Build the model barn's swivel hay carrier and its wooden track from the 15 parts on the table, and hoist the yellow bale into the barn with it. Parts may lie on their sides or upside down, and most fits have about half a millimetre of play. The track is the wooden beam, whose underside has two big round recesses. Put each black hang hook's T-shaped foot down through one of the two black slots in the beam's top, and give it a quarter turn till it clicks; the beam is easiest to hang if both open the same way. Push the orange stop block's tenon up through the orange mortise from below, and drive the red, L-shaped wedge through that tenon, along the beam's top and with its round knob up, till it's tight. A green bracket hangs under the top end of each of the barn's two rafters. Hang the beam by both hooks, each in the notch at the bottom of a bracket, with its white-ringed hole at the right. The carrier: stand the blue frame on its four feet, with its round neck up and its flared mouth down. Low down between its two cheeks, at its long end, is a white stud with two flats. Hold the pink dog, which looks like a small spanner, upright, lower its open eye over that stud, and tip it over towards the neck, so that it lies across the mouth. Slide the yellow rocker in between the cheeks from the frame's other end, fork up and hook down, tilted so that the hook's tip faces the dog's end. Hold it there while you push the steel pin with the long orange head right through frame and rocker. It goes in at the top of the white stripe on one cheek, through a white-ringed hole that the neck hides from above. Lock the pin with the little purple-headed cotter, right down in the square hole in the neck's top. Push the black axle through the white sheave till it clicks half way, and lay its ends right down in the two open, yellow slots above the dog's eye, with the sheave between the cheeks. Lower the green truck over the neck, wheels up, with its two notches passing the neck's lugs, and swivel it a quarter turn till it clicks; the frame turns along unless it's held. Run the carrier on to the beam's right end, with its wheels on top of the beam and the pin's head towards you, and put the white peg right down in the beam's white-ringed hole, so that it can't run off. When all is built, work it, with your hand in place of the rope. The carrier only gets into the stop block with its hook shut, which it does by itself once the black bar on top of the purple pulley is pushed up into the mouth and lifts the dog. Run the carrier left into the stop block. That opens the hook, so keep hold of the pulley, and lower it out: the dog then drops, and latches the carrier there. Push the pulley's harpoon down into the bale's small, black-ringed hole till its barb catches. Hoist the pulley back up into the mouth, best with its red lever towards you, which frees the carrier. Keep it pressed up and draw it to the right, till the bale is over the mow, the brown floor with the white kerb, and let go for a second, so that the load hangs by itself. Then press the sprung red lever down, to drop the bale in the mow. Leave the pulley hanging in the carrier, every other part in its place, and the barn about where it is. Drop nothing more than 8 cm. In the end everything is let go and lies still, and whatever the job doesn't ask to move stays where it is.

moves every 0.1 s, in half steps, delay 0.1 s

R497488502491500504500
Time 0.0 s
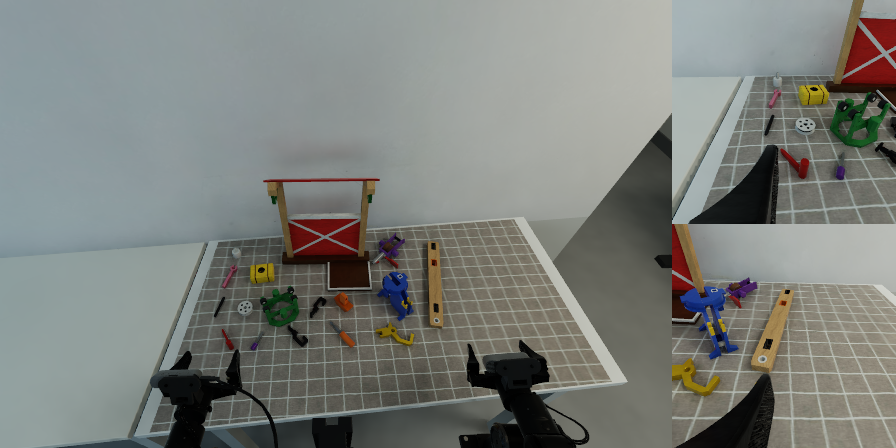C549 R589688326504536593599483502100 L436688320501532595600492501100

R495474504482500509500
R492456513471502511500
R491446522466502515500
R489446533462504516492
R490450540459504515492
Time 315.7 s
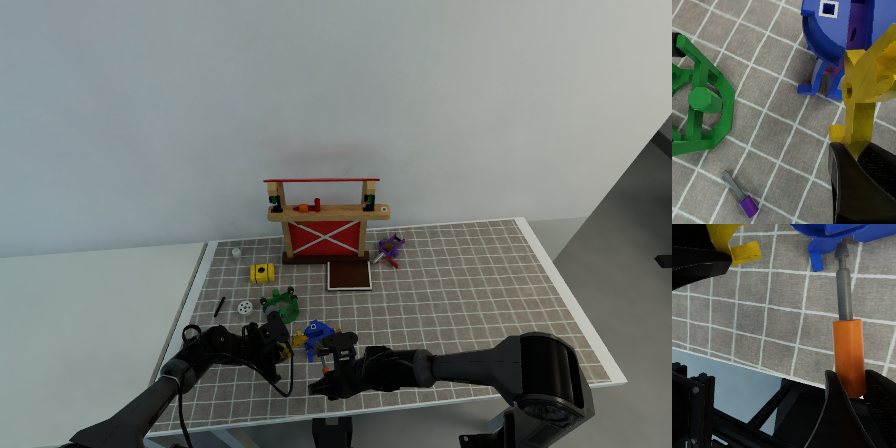C549 R498710308465592514591531527016 L471709325540589522551498414012

L500502500498510501490
L500502500498514501490
L500502500497516500490
L500500500497514500490
L500500500497514500490
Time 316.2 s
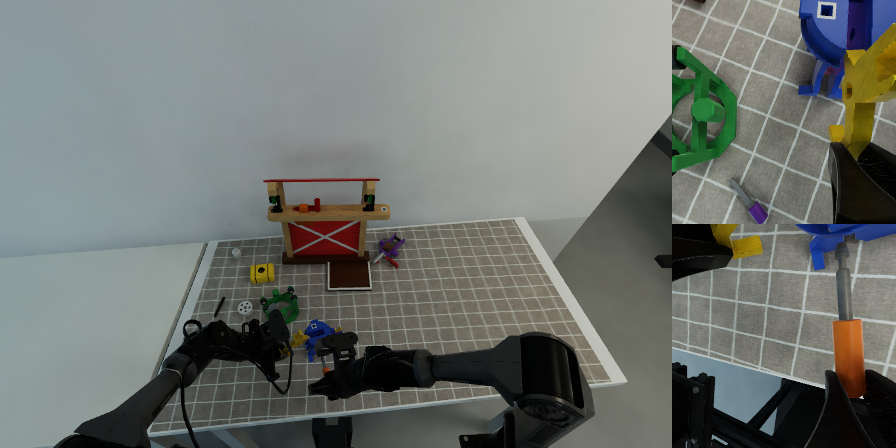C549 R498710308465592514591531527016 L471709326540589520545500411012

L502500499497514500490
L503500500497514500490
L503500500497512500490
L504500499497512500490
L504500499496510498490
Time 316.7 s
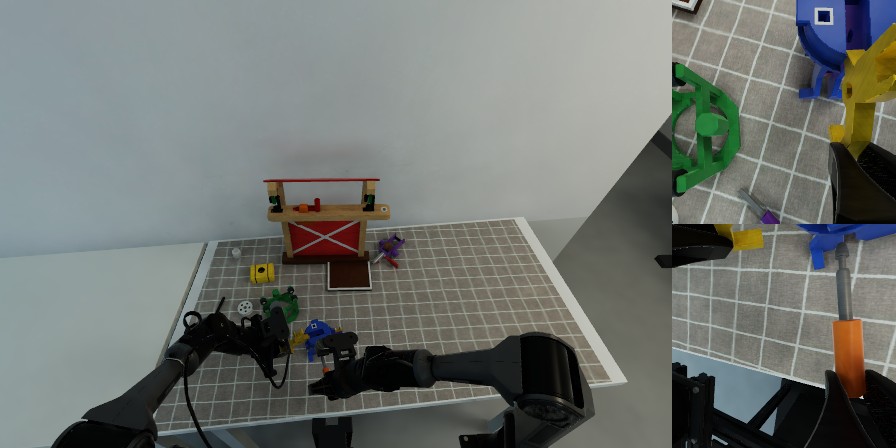C549 R498710308465592514591531527016 L471709328541590516537500407012

L506500498496510498490
L506500498496510498490
L505500496497506500490
L504500495
L502500493
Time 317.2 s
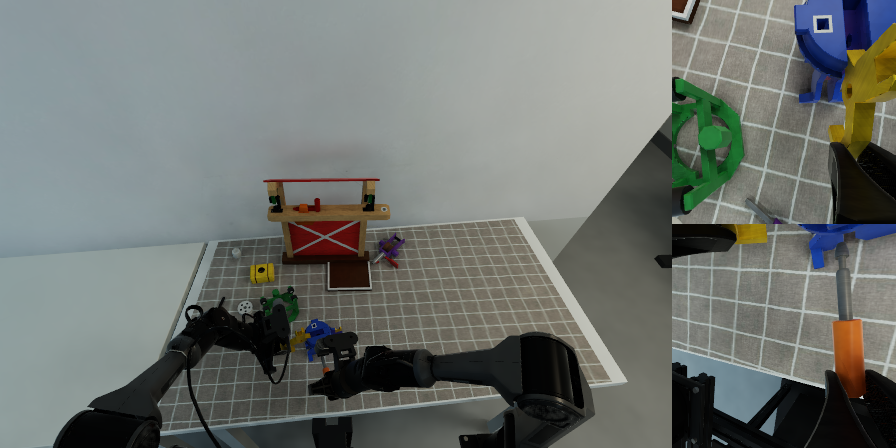C549 R498710308465592514591531527016 L472709329542590514532500405012

L501500492
L500500493
L500500493
L501500492
L501500492
L501500492
L501500492
L501500492
L501500492
L502500493
L501500494
L501500494
L499500496
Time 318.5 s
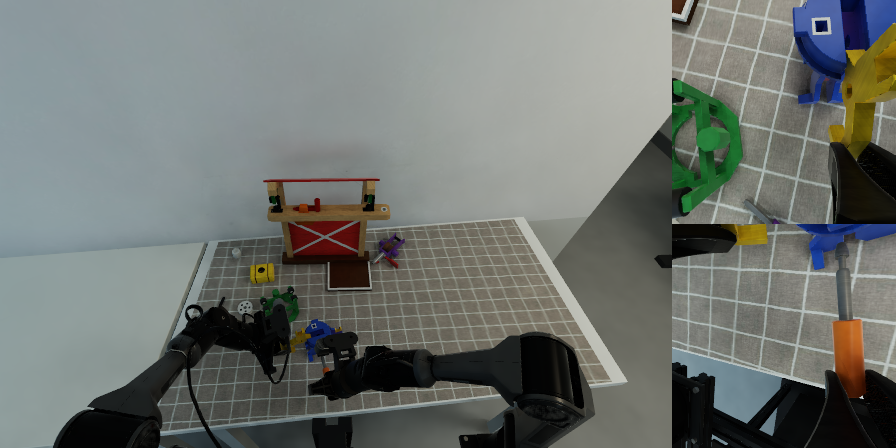C549 R498710308465592514591531527016 L472709328542590513532499405012

L499502496
L499502496
L499502496
L499502496
L499502496
L499502496
L499502496
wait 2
R500500503 L506506498
R500500507501500502490 L511510502
R502500509 L514514502
R500500507 L516516505
R500500507500498503490 L518516507
R500500507 L518516507
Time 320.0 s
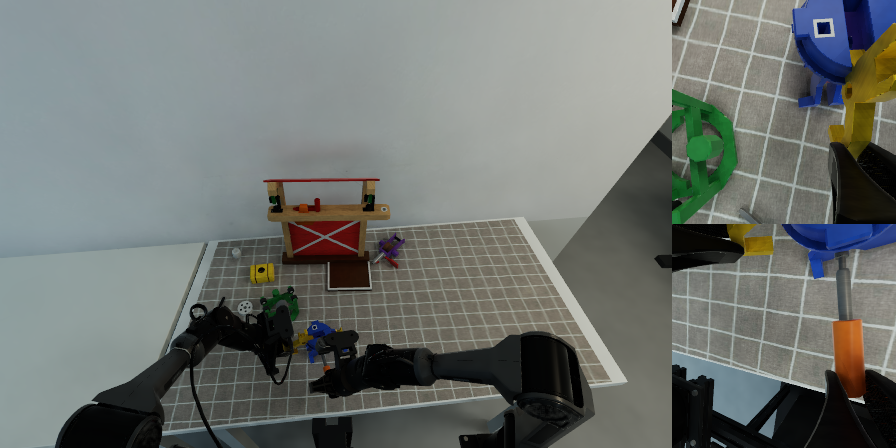C549 R499710309464592514591531527016 L474710328543590512531498405012

R500500507 L518516507
R500498507502498503490 L518516507
R500498507 L517514510
R499498508 L517512510
R499500506 L518510511
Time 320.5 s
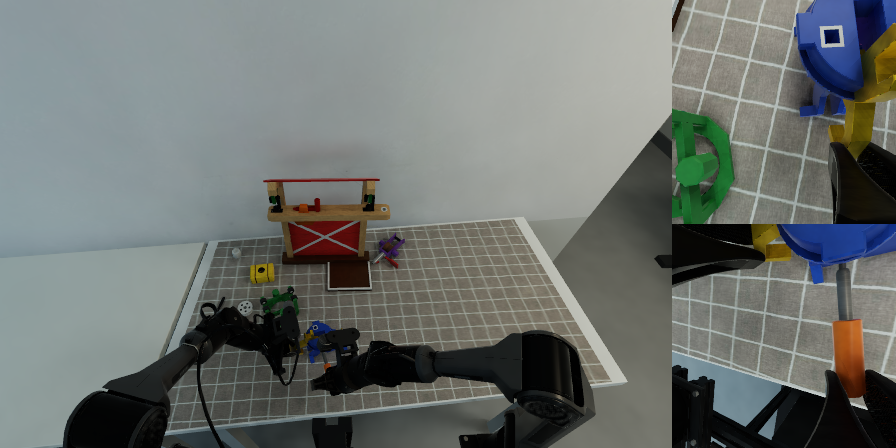C549 R499710310463592514590532528016 L477713329542590511530498405012

R498500504 L519508513
L516504511
L517502513
L517502513
L521500515
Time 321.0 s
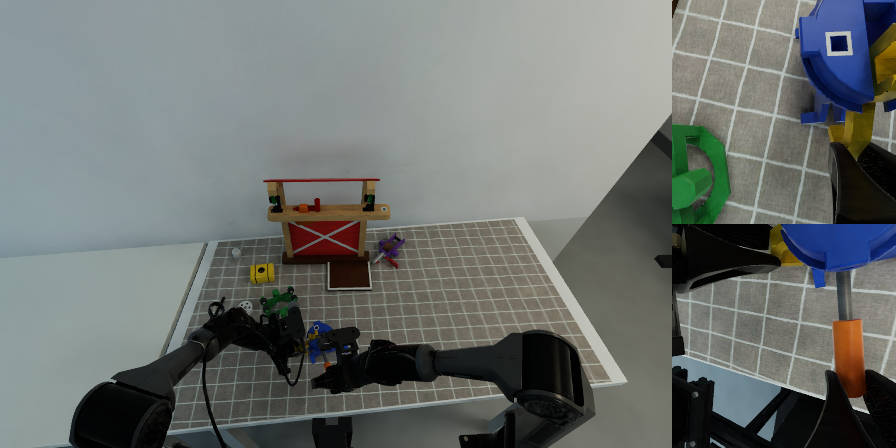C549 R499710311463592514590532528016 L479714330542590511530497405012

L521498515
L518498514
L511498512
L506498511
L503498510
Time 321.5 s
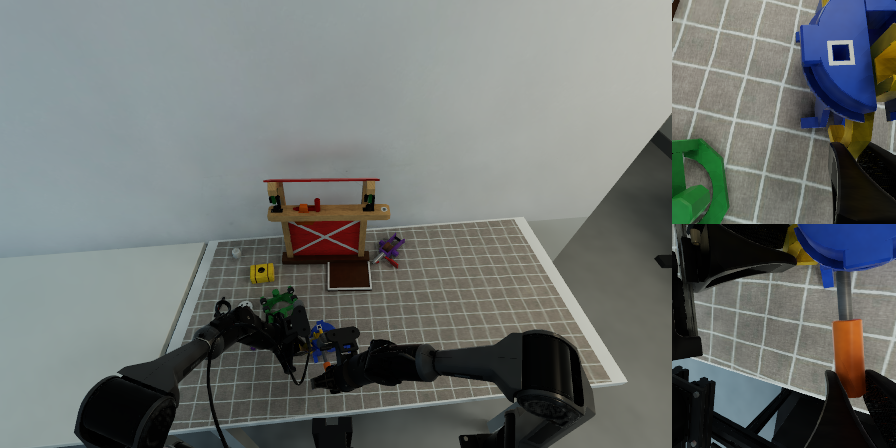C549 R499710311462591515590533529016 L482715330542590511530497405012

L503498510
L503498510
L504498512
L504498512
L503498510
L502498509
L502498509
L503498510
L502498509
L502498509
L502498509
L502498509
L502498509
L502498509
L502498506
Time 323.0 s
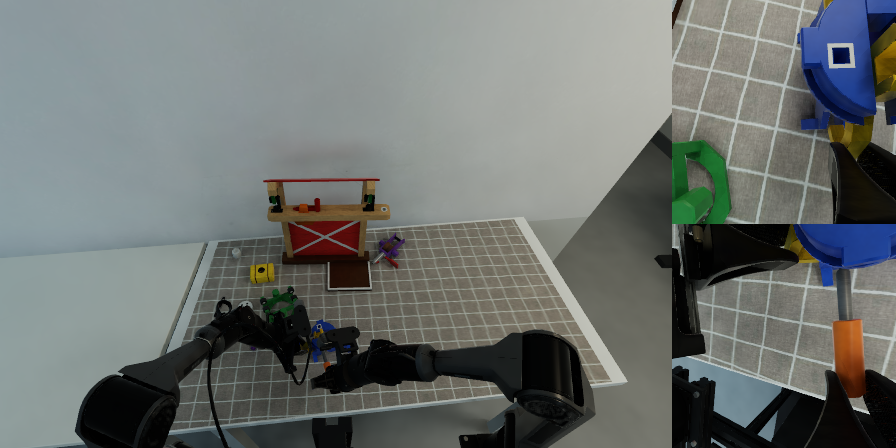C549 R499710311462591515590533529016 L482715331542590511531498405012

L501498504
hold
hold
L501498504
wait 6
R506500501500502500490 L506500501
R511500504499504498490 L511500502501502502490
R514500505499506498490 L517500503
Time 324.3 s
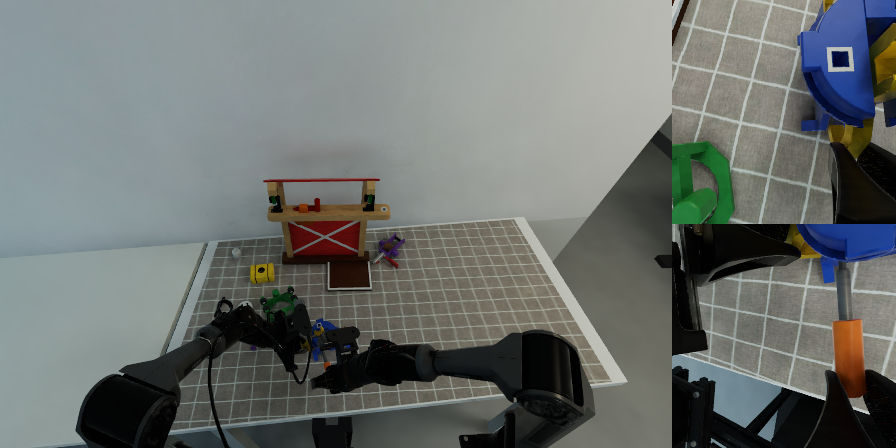C549 R499710311462591515590533528016 L483714332542590512531498405012

R516500505499508498490 L517500503500504500490
R514500502499506498490 L510502500
R511496502 L503504498
R507494502 L502502496
R507494502 L499502496
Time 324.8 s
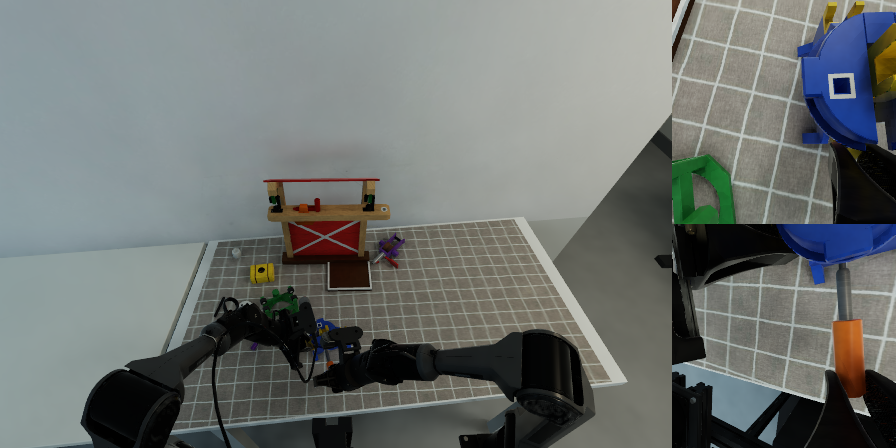C549 R500711312464592515591532525016 L485714333543590512531498405012

R506494501 L499502496
R506494501 L499502496
R506494501 L499502496
R506494501 L499502496
R506494501 L499502496
R506494501 L499502496
R506496501 L499502496
R504498499 L499502496
R504500499 L499502496
L499502496
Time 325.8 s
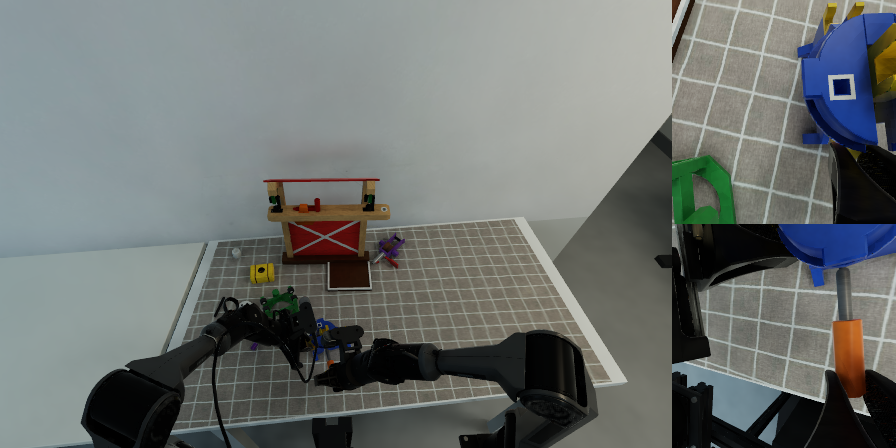C549 R501710312463592515591532525016 L486714333543590513531499405012

L499502496
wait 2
R500498503 L502502496
R498496507498498501490 L504502495502498499490
R498498511 L504502495
R496500511 L501502494
R493498510 L501500494
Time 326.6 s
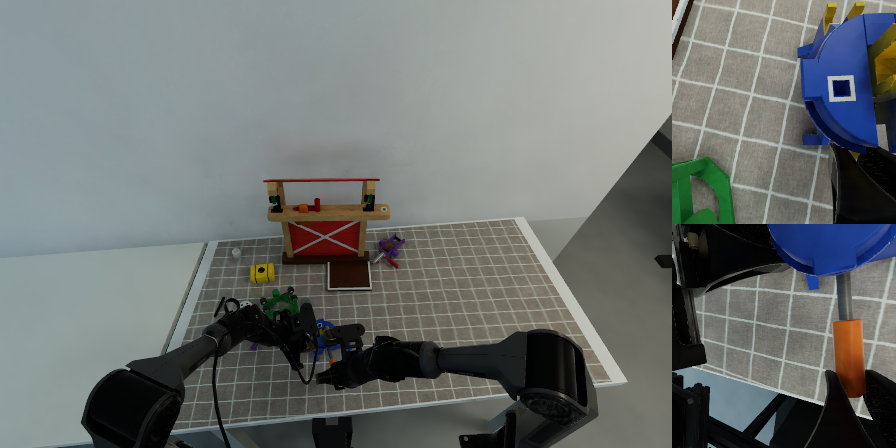C549 R502710313464592515591532526016 L486714333543590513531499405012

R490498510 L501500494
R487498512 L501500494
R486498515 L501500494
R486498518 L501498494
R484498519 L501500494
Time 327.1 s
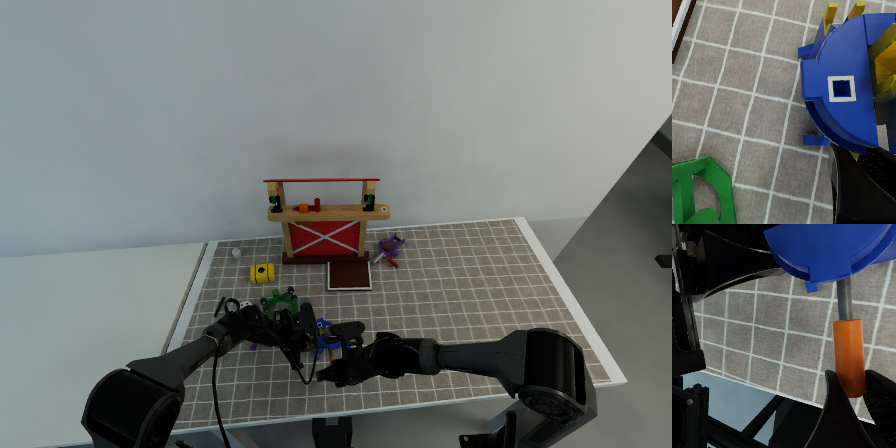C549 R502710314464592514591531526016 L486715333542589514531500405012

R482498523 L501500494
R480498527 L501500492
R481498529 L500500490
R480496530 L501500487
R479496533 L504500485496504498490
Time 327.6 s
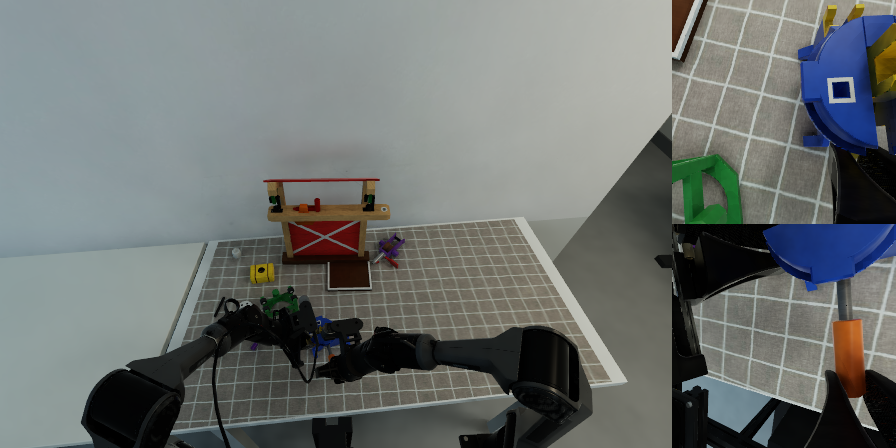C549 R501710316465593513591531526016 L485714335542589516533501406012

R479496533 L504500482496506498490
R481494529502502506490 L505502479494506499490
R482494526502502506490 L508502477494508499490
R483494525502504506490 L509502476494508499490
R483496525502504506490 L509502476494510499490
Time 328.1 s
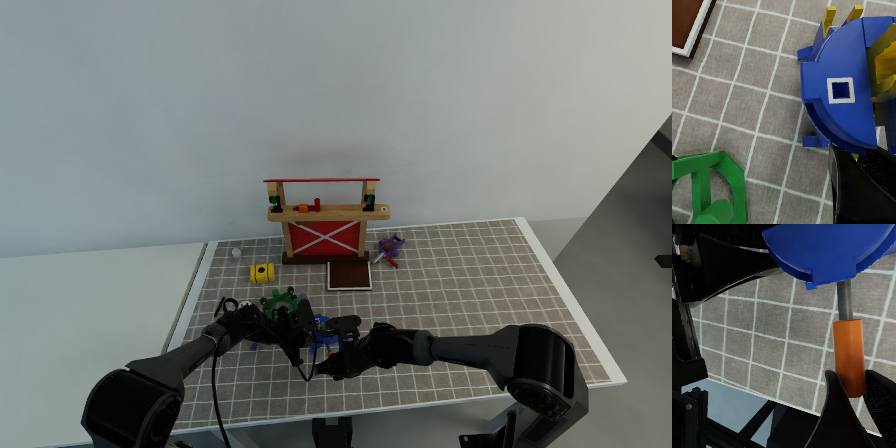C549 R501710317466593512591530527016 L485714336542589517535502406012

R482496523503504508490 L508502474494510499490
R482496523505504506490 L508502474494510499490
R482496523505504506490 L508502474494510499490
R482496523503504508490 L508502474494510499490
R482496523503504508490 L508502474494510499490
R500500500500500500490 L500500500500500500490
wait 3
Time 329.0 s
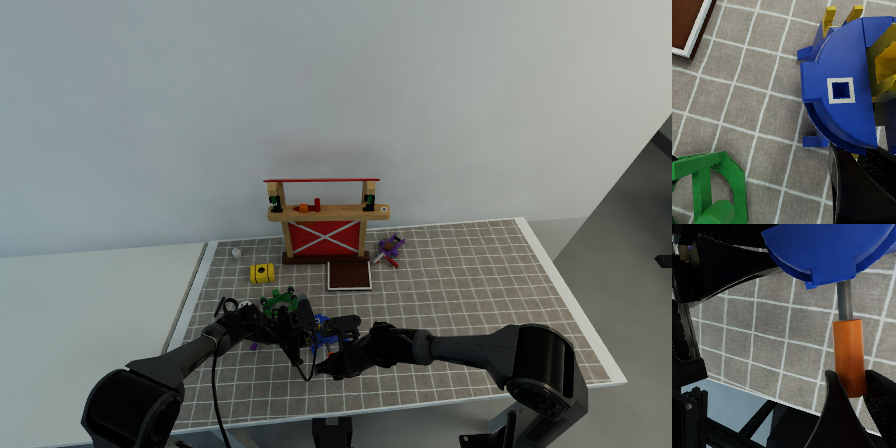C549 R501710317466593511591530527016 L485714336542589518535502406012

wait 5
R499500496
R501500492
R504500485497500500490
R501498482
R501496482
R501496484 L498500504
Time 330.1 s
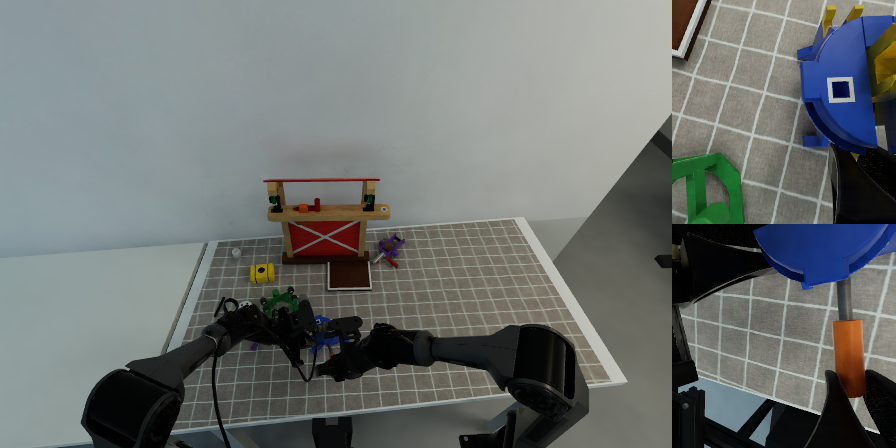C549 R502711316467594511592530526016 L485714335543589516534501406012

R499498488 L498500507
R498498491 L496498508
R498498491 L496498508
R498498491 L496498508
R498498491 L498498507
R498498491 L498498507
R498498491 L498500507
R499500496 L498498507
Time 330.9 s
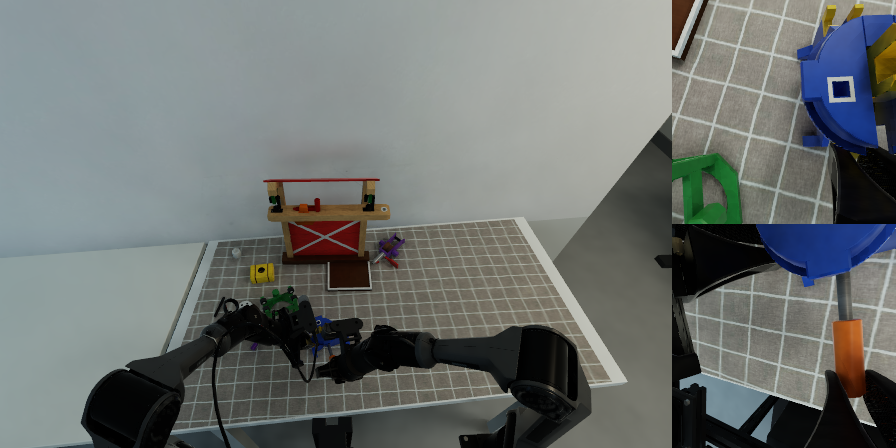C549 R502711315466594511592530526016 L485714334543589516534501406012

L498498507
L498500507
L498498507
L498498507
L498498507
L498498507
L498498507
L498498507
L498498507
L498500507
L498500504
L498500504
L498500504
L498500504
L498500504
L498500504
R500498497501500502490 L497500500499498498490
R500498493502500506490 L498500494496496498490
R498496494506498508490 L500502493
R495492494507498510490 L501500494
R495492496505498506490 L499500496
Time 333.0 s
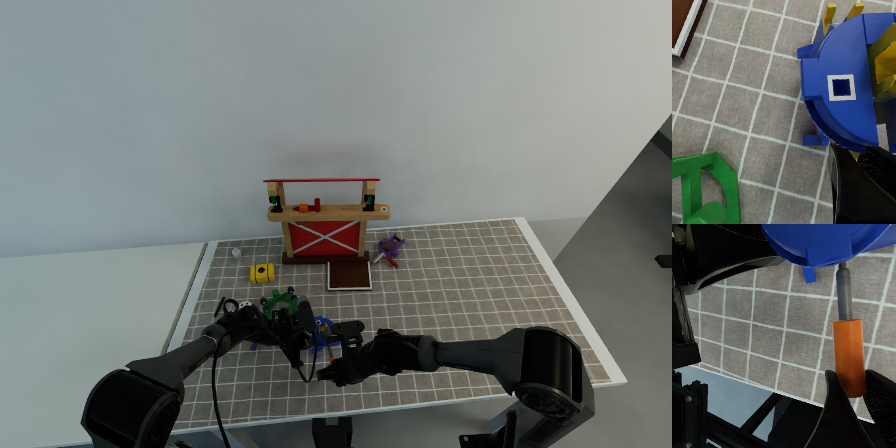C549 R502711314464593512591532527016 L485715334543589516534500406012

R497494500
hold
hold
hold
R500498503501496502490
R500498507501494502490 L502498499501498502490
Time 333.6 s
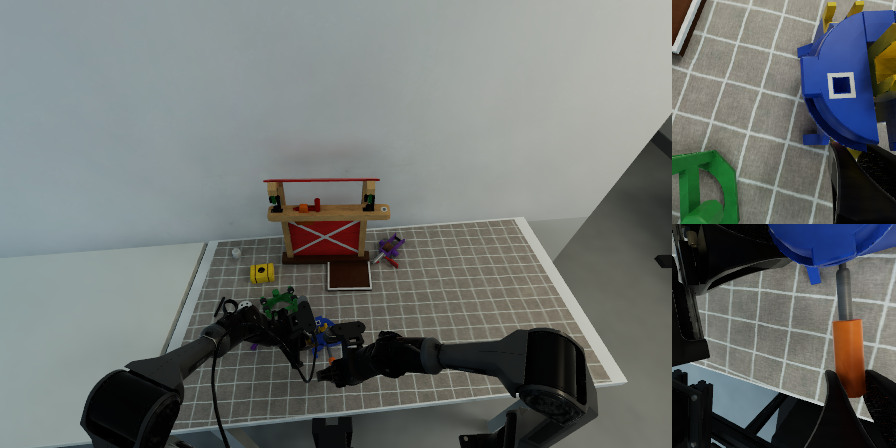C549 R501710314462592513590534527016 L485715334543589516535500406012

R500498507
R501498504
hold
hold
hold
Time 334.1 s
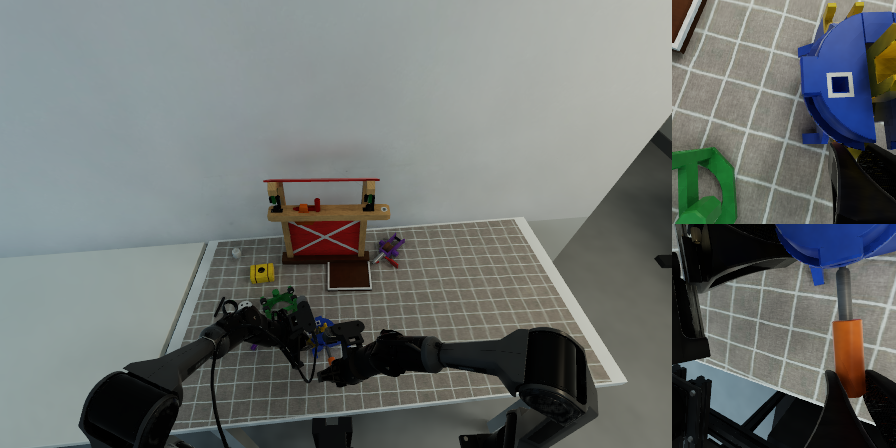C549 R501710314461591512589534530016 L485714334542589516537499407012

hold
hold
hold
hold
hold
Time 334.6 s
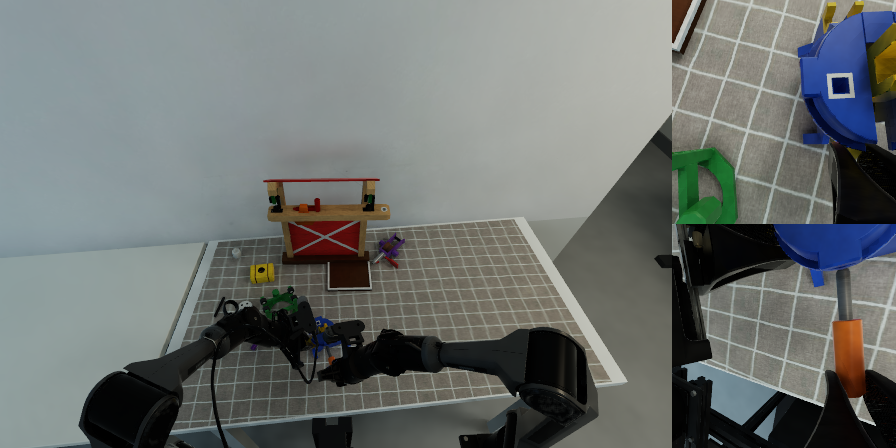C549 R502710314461591512589534530016 L485714334542589516536500407012

R500502503 L500500500500498500490
R499504506499498498490 L500500497498496501490
R500504507
R500502507
R498502507
R498504507
R496504505
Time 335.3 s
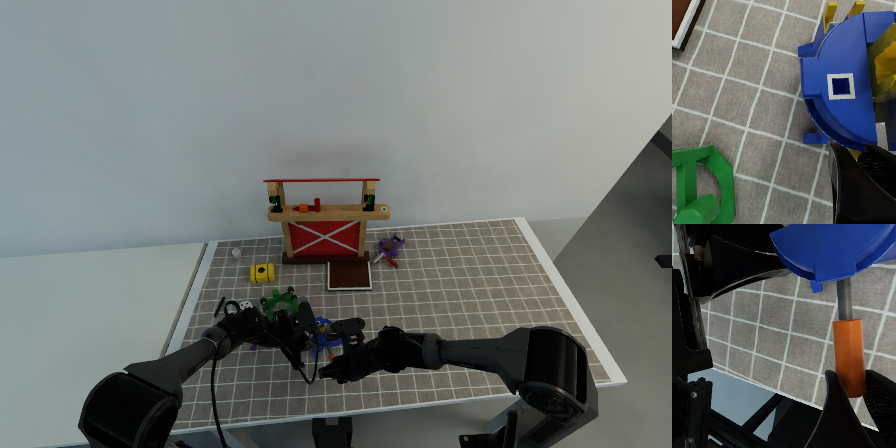C549 R502709315460591512589535530016 L485714333541590516538500407012

R496506505500498497490
R494506502
R492506499
R493502498
R494498499
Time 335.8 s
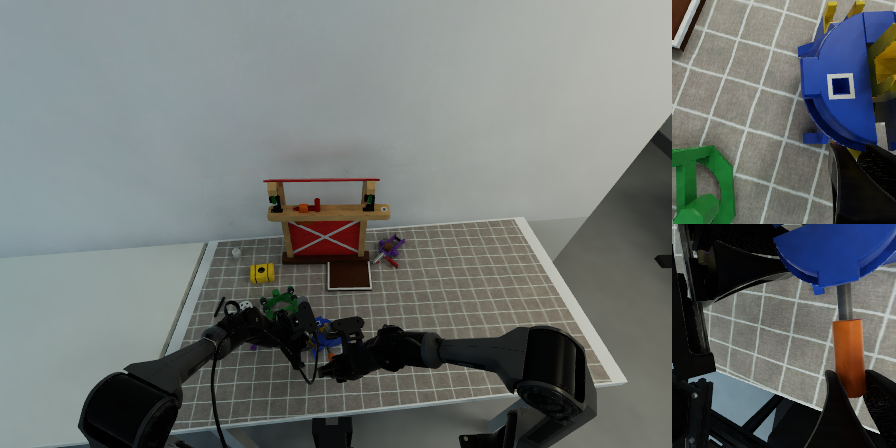C549 R501709316460591512589535531016 L485714333541590516538499407012

R500500500
R504502502
R504504502
R503506500
R501506494
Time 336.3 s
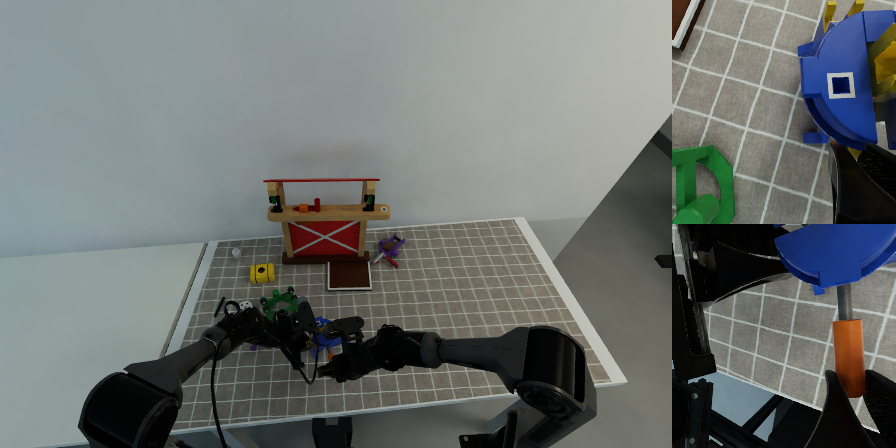C549 R501709316461591512589535530016 L485714333541590516538499407012

R502504489
R499506496
R500506503
R496504508
R496504511
R494504512
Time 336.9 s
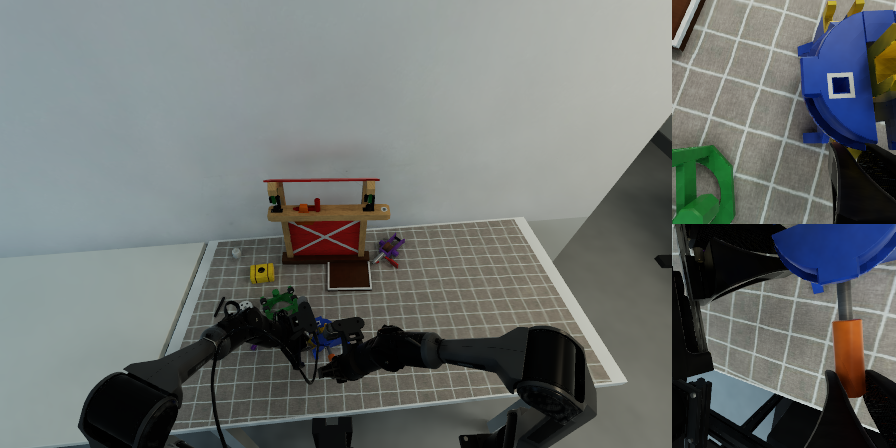C549 R502710316461591511589534531016 L485714333541590516538499407012

R492504513
R491504514
R490502517
R490502517
R491502519
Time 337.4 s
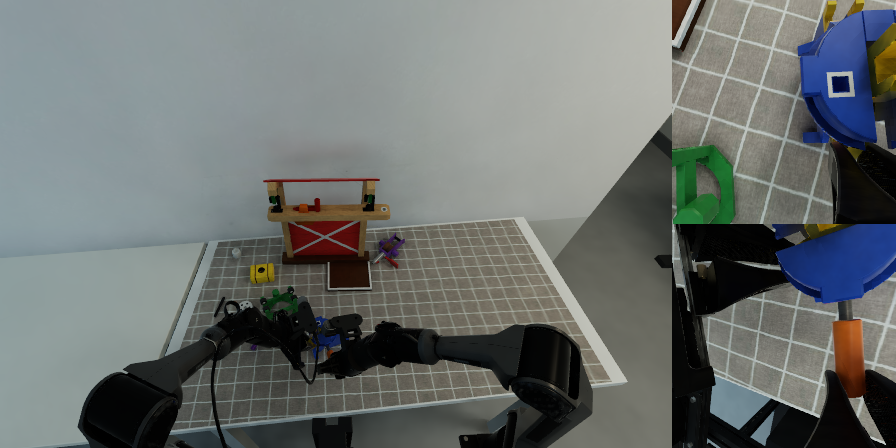C549 R501710318461591512589534531016 L485714333541590516538499407012

R491502519
R491504519
R491502519
R491502522
R493504518
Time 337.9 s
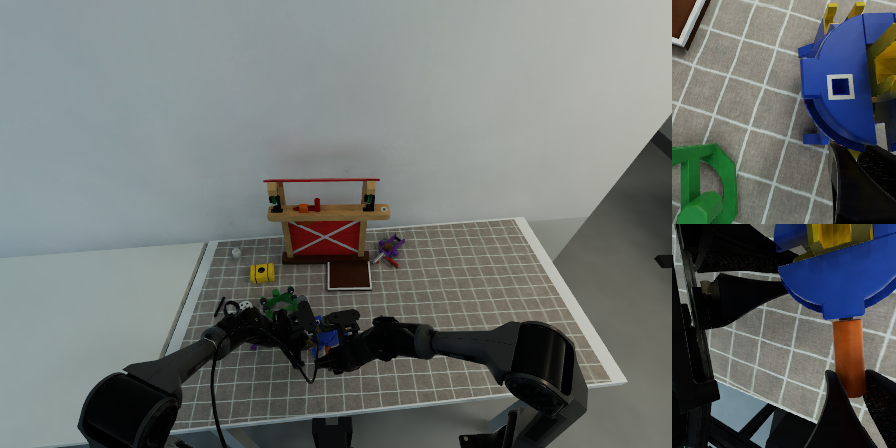C549 R499710320461591511589534532016 L485714334541590517539500408012

R494504512
R496504508
R498504507
R496504505
R496504505
R496504505
R496504505
R496504505
R498504504
R498502504
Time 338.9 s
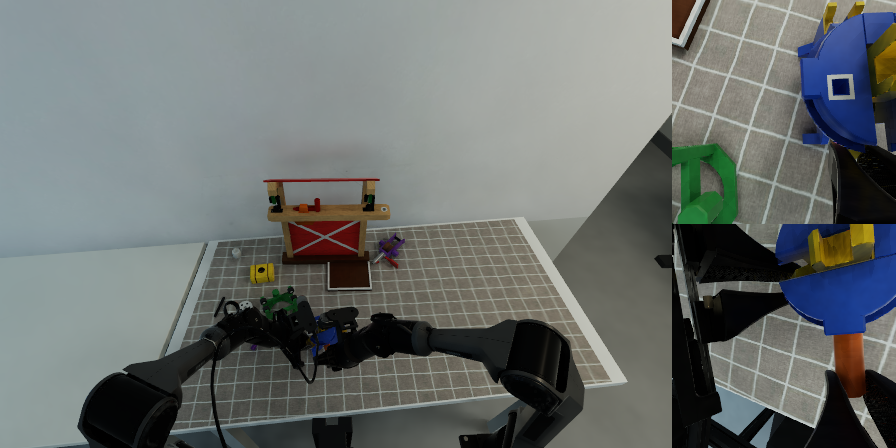C549 R499710322461591511589534532016 L485714334541590517539500408012

hold
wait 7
R502502499498500504490
R503502500496500511490
R503502500493500515490
R506504501494498519490
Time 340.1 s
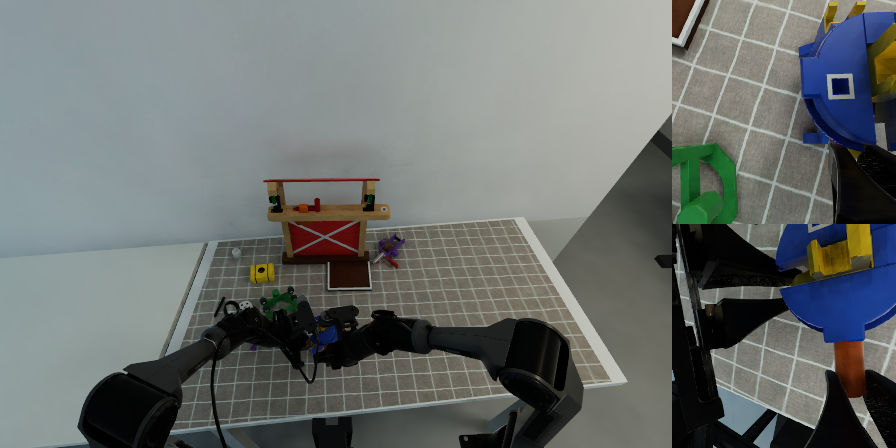C549 R498710322458590510588537530016 L485714334541590517539500408012

R506504501494498519490
R504504499494498519490
R506504495491498519490
R507506490490498517490
R507506490490498517490
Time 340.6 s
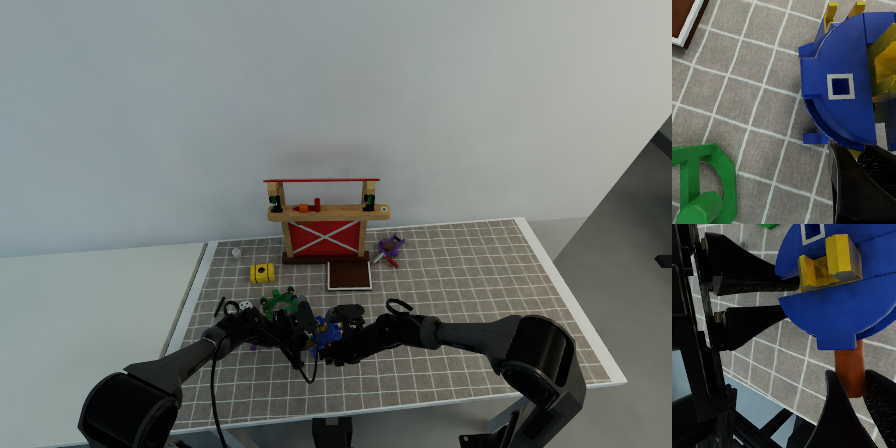C549 R498710323446584505581551529016 L485714334541590517539500408012

R507506490490498517490
R506506488490498517490
R504504489490498517490 L498500504
R502504496493498510490 L496500505
R500502500495498506490 L496500505
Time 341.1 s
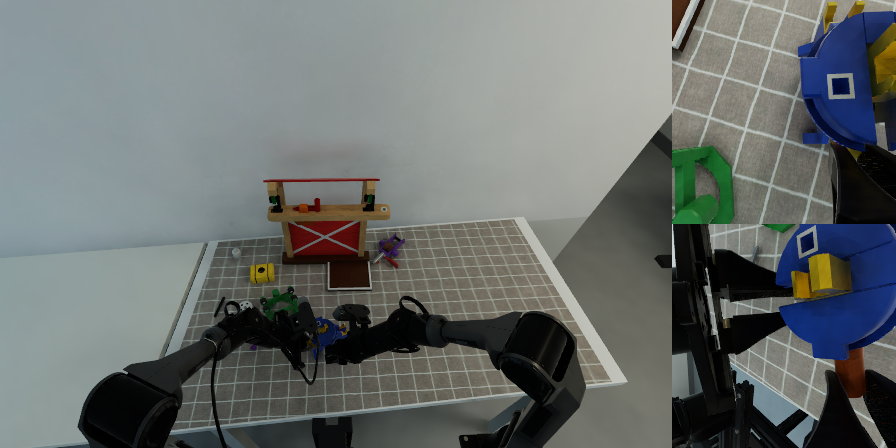C549 R497710324436577502574562526016 L485714333541590516538499407012

R498502501 L496500505
R498502507 L496500505
R497502510 L496500505
R496502508 L496500505
R496502511
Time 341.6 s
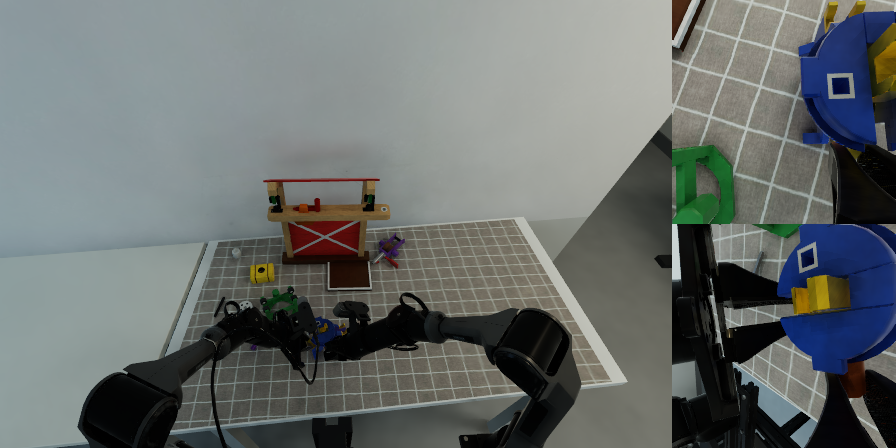C549 R496709325434575500573564525016 L485714334541590516538499407012

R495504514
R496504515
R498502511 L506500498
R500504507 L506500495
R499504506 L506500495
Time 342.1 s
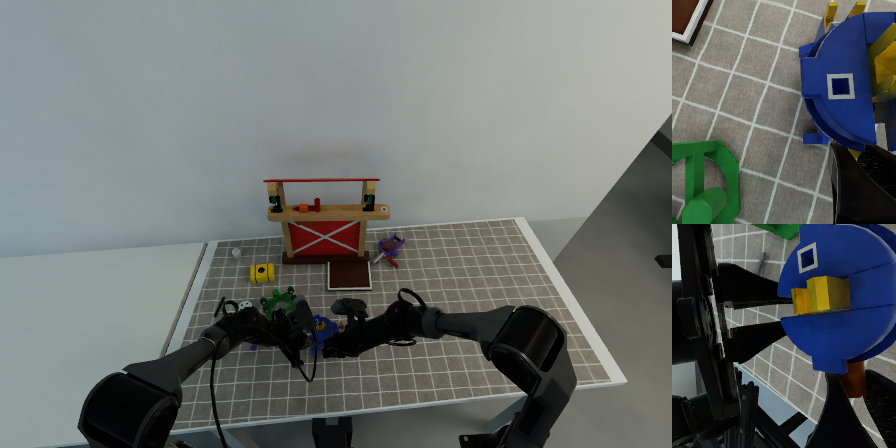C549 R496709327434575499572564527016 L484714335541590518540500408012

R499504506 L506500495
R499502506 L506500495
R499502506 L506500495
R499504506 L506500495
R501504504 L506500495
R500502500 L503500500500500500490
